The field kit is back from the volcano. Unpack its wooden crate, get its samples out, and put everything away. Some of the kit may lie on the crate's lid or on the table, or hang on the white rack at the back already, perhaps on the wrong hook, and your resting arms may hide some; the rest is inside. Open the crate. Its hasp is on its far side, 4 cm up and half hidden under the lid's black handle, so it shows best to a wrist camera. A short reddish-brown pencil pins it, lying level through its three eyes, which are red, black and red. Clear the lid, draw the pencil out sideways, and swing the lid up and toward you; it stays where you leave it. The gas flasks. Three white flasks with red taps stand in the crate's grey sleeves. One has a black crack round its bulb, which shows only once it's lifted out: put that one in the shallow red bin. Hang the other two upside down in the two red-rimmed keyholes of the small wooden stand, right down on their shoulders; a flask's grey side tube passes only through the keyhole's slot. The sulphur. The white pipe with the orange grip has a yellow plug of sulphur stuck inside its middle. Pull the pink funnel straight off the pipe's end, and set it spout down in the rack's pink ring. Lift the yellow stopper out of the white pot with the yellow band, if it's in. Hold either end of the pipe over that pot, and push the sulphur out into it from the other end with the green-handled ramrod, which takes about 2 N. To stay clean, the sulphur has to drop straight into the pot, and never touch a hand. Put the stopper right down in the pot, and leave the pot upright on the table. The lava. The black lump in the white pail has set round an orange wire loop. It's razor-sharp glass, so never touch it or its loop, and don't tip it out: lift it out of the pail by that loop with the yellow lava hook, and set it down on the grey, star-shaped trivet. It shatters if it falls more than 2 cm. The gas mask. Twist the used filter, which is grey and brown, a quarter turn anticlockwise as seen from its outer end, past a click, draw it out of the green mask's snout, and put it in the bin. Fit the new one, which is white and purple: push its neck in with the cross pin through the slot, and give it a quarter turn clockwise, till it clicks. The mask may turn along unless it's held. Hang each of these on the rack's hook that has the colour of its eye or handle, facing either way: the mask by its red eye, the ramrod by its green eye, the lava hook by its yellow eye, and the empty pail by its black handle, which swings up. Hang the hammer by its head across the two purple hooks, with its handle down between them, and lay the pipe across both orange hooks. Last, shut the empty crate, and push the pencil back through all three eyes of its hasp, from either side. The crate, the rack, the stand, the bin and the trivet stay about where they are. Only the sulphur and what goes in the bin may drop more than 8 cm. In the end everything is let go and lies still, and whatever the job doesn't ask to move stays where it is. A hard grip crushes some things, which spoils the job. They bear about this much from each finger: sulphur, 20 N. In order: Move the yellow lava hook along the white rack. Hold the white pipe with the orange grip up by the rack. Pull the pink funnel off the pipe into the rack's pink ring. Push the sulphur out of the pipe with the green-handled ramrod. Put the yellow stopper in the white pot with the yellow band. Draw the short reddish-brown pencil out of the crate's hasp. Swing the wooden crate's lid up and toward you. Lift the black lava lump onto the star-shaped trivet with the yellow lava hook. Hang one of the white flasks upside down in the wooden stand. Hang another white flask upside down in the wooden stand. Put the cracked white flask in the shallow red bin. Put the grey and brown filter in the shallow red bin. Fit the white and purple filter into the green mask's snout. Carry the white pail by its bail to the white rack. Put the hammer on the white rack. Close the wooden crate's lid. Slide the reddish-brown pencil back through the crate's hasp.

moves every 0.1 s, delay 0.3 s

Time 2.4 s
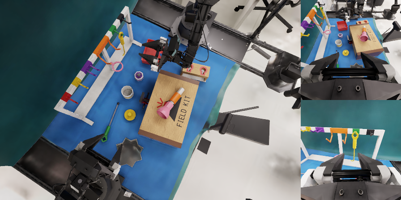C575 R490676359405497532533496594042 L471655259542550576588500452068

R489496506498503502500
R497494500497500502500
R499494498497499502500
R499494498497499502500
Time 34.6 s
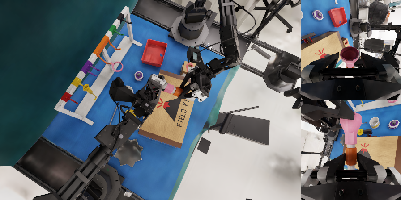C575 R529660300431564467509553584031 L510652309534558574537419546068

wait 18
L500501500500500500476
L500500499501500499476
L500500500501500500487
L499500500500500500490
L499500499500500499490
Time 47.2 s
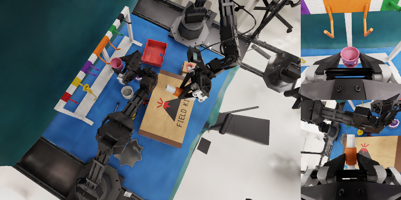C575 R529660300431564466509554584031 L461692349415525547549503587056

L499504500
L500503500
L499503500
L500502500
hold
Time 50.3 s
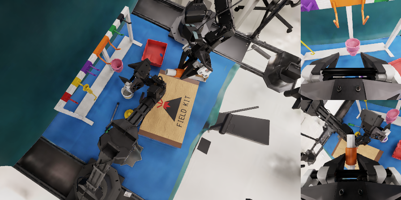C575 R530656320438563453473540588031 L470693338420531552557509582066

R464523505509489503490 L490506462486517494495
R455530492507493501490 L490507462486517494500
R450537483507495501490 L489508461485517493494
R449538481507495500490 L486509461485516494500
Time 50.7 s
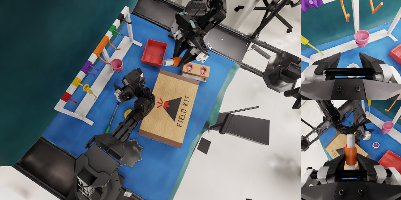C575 R525656330444564447452527584031 L466693326434546560572517567058

R450538480506495500490 L485509462486516494495
R449534478505496500490 L486510462486516494500
R448532477504496500490 L487511461485516493495
R447530477504496501490 L487513460485515493500
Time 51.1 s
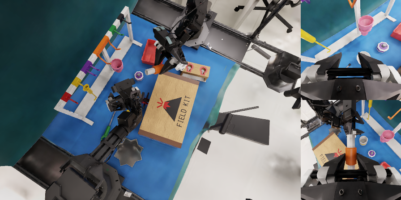C575 R507668326446568450445517582031 L463694314451561563586521546051

R447530477504496501490 L488513460485515493494
R447531477504496501490 L489513460485515493500
R447530477503497501490 L489512462486514493500
R446529478503497501490 L490513464486512493500
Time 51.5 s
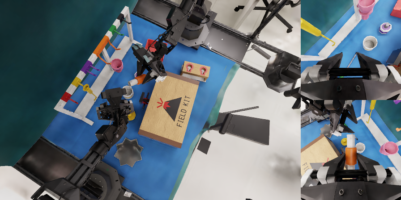C575 R489680320448571453440509579031 L458696301469574559595521523045

R447528478503497501490 L491513465486511493500
R446528478503497501490 L492513466486511493500
R464516484 L492513465486511492500
R483505491 L491513464486511492500
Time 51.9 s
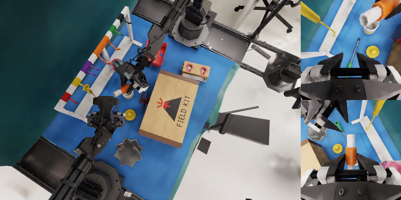C575 R471692313449574456435501576031 L454698289484585551598518501042

R495497493 L490513463485512492500
R499496494 L491513462484512492500
R499495494 L495523472487508493500
R499494494 L499533483490505495500
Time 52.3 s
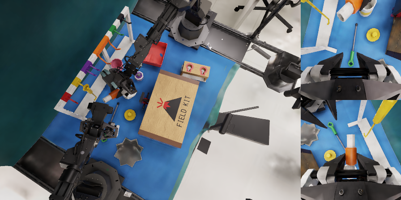C575 R460698310450575458433497574031 L450699277498592539597510480042

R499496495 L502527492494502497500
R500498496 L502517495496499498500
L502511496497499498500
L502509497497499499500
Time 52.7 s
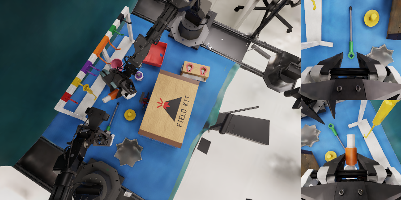C575 R460698309450575457434499575031 L448705270507596527595502468042

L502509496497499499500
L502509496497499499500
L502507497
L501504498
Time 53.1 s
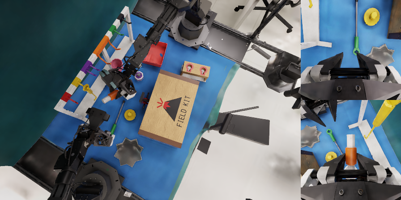C575 R460697309449574456434499575031 L448706269508596526595501467042

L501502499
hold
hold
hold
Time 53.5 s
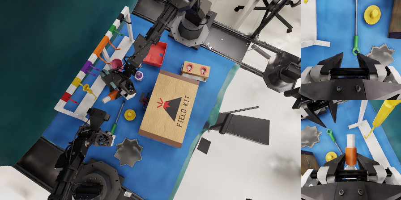C575 R460697309449574456434499575031 L449708268508597524595500468042

hold
L515499505
L530499511
L527497511
L514495509503502500500
L502495507
L501496506
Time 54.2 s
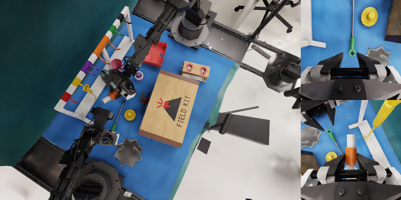C575 R460697308449574456434499575031 L453709269508597523596499471042

L500496504
L500496504
L500496504
L500497503
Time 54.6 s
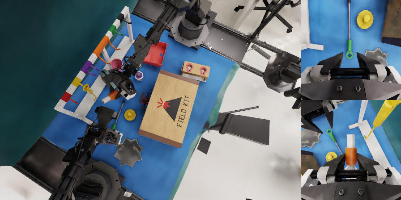C575 R460697308449574456434499575031 L456709270509597524595499469042

L501498502
hold
hold
hold
hold
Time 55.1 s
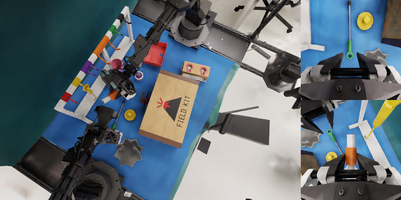C575 R460697308449574456434499575031 L456708271509597525595499469042

hold
L501511503
L502520506
L502525505
L501520499
L501518497
L501519496497502501500
L501518496497501501500
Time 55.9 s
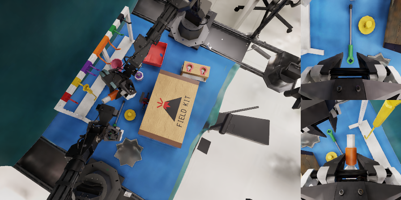C575 R460697308449574456434499575031 L457712275509596527595500470042

L500516495
L500514495
L500514495
L500514494
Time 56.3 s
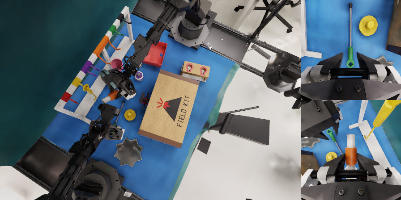C575 R460697308449574456434499575031 L457716276509596527595500470042

L500514494
L500511493
L499508493
L499506492
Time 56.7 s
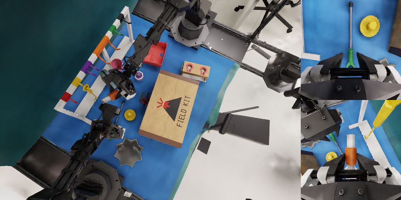C575 R460697308449574456434499575031 L457719277508596527595500470042

L499506492
L499506492
L499506492
L499504494
L500502496
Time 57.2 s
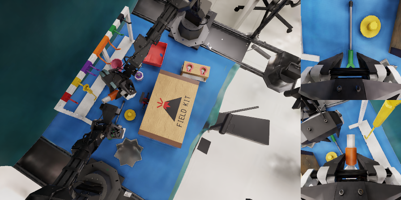C575 R460697308449574456434499575031 L458721277508596526595500470042

L500502497
hold
hold
hold
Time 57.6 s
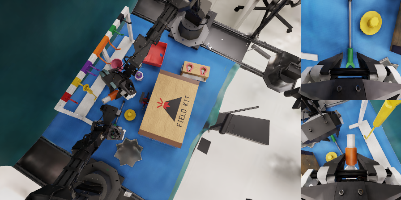C575 R460697308449574456434499575031 L457722275508597525595500469042

hold
L500500500500500500465
L500500500500500500465
L499487497500500499479
L498474493500501499491
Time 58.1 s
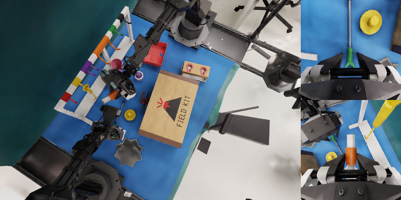C575 R460697308449574456434499575031 L457722275508597524595500469035

L496463492501500500491
L495460492501499500491
L496472498
L497484503
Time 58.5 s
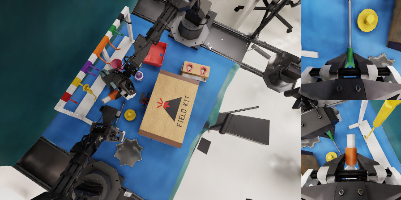C575 R460697308449574456434499575031 L458719273509597523595499468016

L497493505
L497494507502498500490
L497493507503498500490
L498493507503498499490
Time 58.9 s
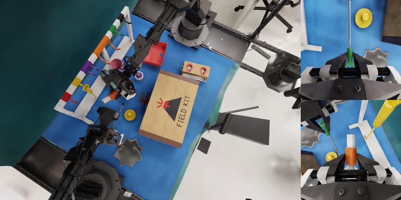C575 R460697308449574456434499575031 L457711270509597522594499467016

L498495505
L499497503
L500499502
hold
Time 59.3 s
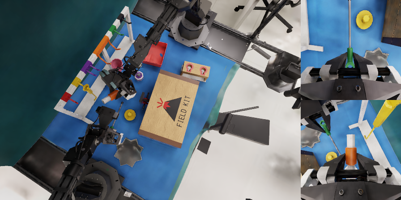C575 R460697308449574456434499575031 L457709271509597524595499468016

hold
hold
hold
hold
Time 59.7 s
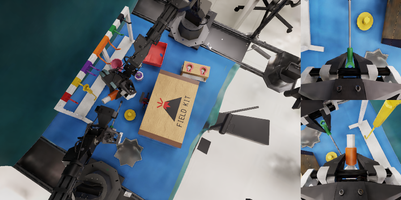C575 R460697308449574456434499575031 L456709271509596525595499469016

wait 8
R521491507 L491494499501504507490
R542482513 L481488499504508514490
R556471518 L476482499506510518490
R560467520 L476481499506512519490
R554468529 L476481499506512519490
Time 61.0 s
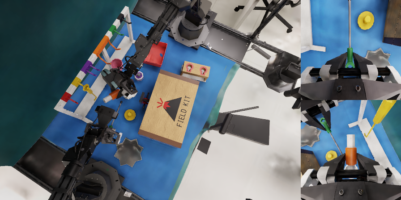C575 R463697310450575457435500576031 L454708271505597526594504466016

R549469536 L475481499506512519490
R540469545 L475482498506512519490
R533469550 L475484496505512520490
R513484520 L475485495504512520490
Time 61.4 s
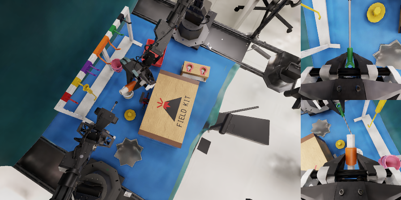C575 R482686317450574455433500575031 L445701272488594533585527455016

R496499489502500498490 L475485496504512520490
R480517467503500498490 L474485496505512520490
R471526456 L474485496505512520490
R462534459501499499490 L473485496505512520490
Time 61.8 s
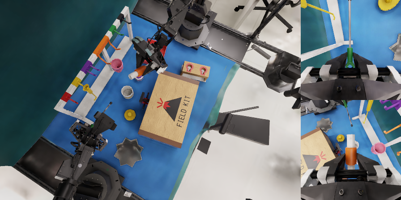C575 R491675328449573455434500575031 L436694272472586543569549447016

R455536465 L472486496505511520490
R447536478 L472485497505510520490
R441535487 L473485497505511520490
R449534496 L474486497505511519490
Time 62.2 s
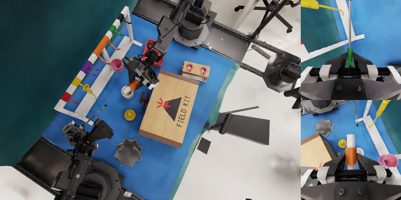C575 R484682315451575456432499574031 L428688271462576553549565442016

R459532500498503500490 L475486498505510519490
R477530501 L494498507503506512490
R489528500 L514510516501503505490
R496517501 L519513514499503502490
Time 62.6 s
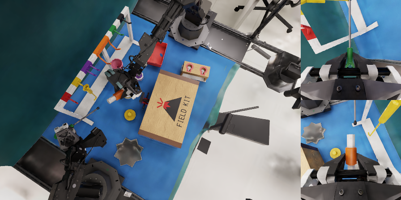C575 R465697308451575456432499573031 L418681271453559565519579442016

R499508502 L511508506498503502490
R500505503 L501504500
R500505504 L500504499
R500504504 L500504499
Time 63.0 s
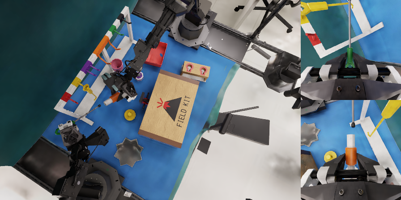C575 R460704307450574455433500574031 L420681275452554569511582444016

R500504504 L500504499
R500504504 L500502499
R500503503 L500503499
R499502503 L501502499
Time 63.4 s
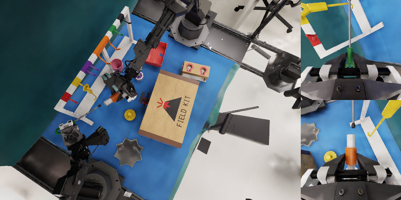C575 R460704307450574455433500574031 L420682275451554569511582443016

L501502499
hold
hold
hold
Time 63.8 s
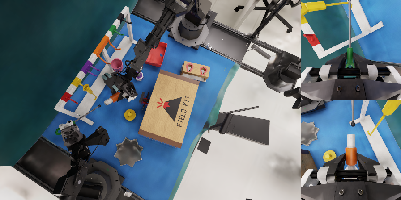C575 R461705308450574455433500574031 L420682275451554568511581443016

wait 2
L502501502
L504501504500501499490
L504500504
L505499505
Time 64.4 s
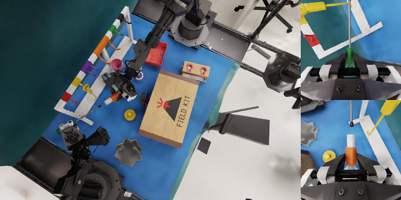C575 R460705308450574455433500574031 L420682275451555568511581443016

L506499506501501499490
L505497506
L502496504
L501496503
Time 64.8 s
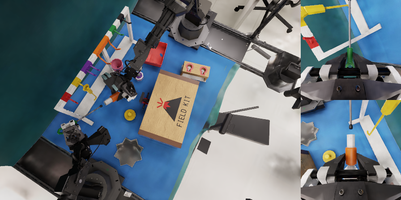C575 R460705308450574455433500574031 L421684275452556568512581442016

L501496503
L501496503
L501495503
L500496503
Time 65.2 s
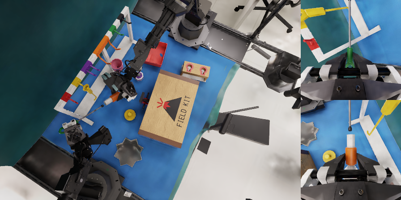C575 R460705308450574455433500574031 L422684276453556568512581442016

L500497502
L500498501
hold
hold
hold
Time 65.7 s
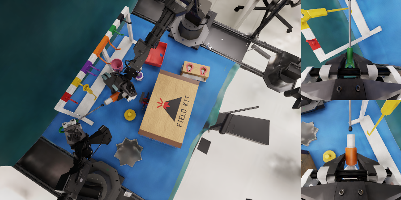C575 R460705308450574455433500574031 L422683277453555569512581443016

hold
L503502503
L507503506
L510505508
L511505509
L510505509
L511505509
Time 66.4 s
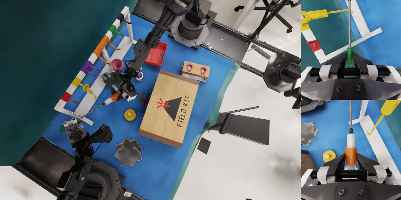C575 R460705308450574455433500574031 L424684278453555569512581443016

L513507510
L515507512
L516507513
L516507513
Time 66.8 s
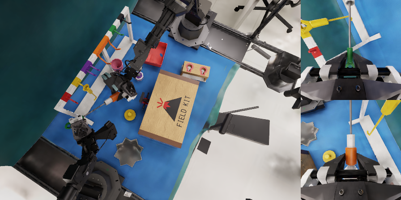C575 R460705308450574455433500574031 L427686281453555569512581443016

L516507513
L516507513
L516507513
L517507513
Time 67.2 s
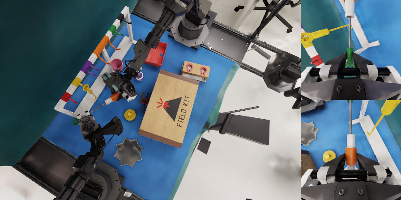C575 R460705308450574455433500574031 L433688286453555569512581443016

L511504508
L510503508
L508504507
L508503507
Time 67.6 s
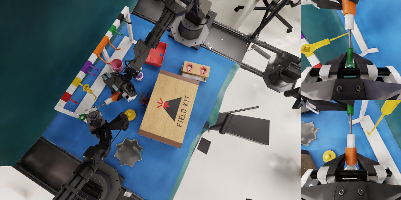C575 R460705308450574456433500574031 L438691290453555569512581443016

L505501504
L504501503
L505501503
L506501504
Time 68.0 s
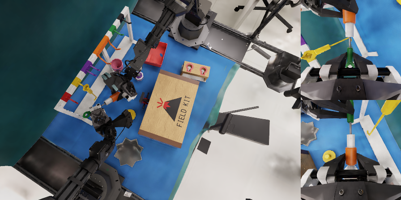C575 R460705308450574456433500574031 L442693293453555569511581443016

L505502504
L505502504
L504500502
L502499500
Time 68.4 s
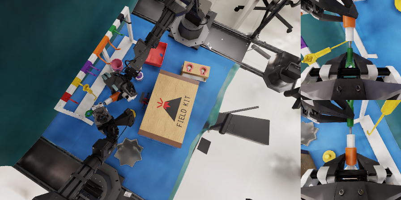C575 R460705308450574456433500574031 L443693295453555569511581443016

hold
L499499499
hold
hold
